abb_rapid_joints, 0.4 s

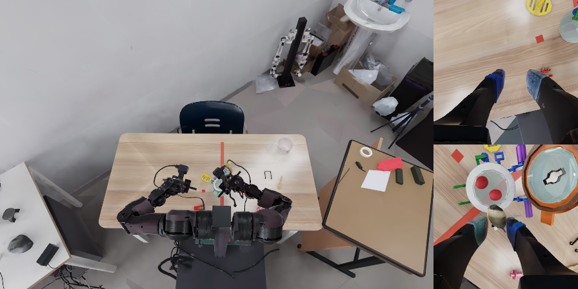R joints 39 27 -67 105 34 -15 -68, 279 -16 143, 34 20 -92, 75 -64 15, 20. L joints -24 -70 41 120 -66 25 55, 261 194 185, 40 -11 -91, -27 -96 0, 25. Camera -195 22 1337, 51 1 -86, 2 -100 0
T_ROB_R: MoveAbsJ [39.0,26.7,-66.5,104.8,34.4,-15.0,-67.8], vmax, fine, tool0;
T_ROB_R: g_MoveTo 20.1;
T_ROB_L: MoveAbsJ [-24.2,-69.9,40.7,119.7,-65.9,25.5,55.2], vmax, fine, tool0;
T_ROB_L: g_MoveTo 24.6;

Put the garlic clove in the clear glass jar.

T_ROB_R: MoveAbsJ [36.5,22.1,-67.9,98.8,29.4,-17.8,-59.1], vmax, fine, tool0;
T_ROB_R: g_MoveTo 13.5;
T_ROB_L: MoveAbsJ [-22.5,-68.7,38.1,119.6,-64.5,25.1,57.0], vmax, fine, tool0;
T_ROB_L: g_MoveTo 24.0;
